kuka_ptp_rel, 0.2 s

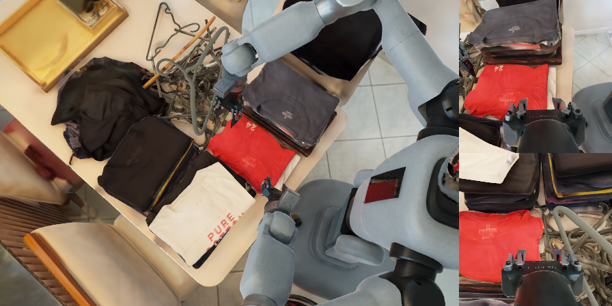R joints -148 -55 81 79 64 -28 -40, 532 -151 78, 3 35 -94, 96 -28 -7, 56. L joints 139 54 -62 -125 -62 9 -4, 302 -13 94, 10 -60 -79, -97 11 -21, 54. Camera 371 269 1335, 8 -25 -97, -94 -34 1

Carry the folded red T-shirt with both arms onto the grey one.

R: GRIP(55.1)
L: PTP_REL {A1 1.17, A2 1.06, A3 -0.29, A4 0.93, A5 0.40, A6 -0.26, A7 -0.22}
L: GRIP(54.2)
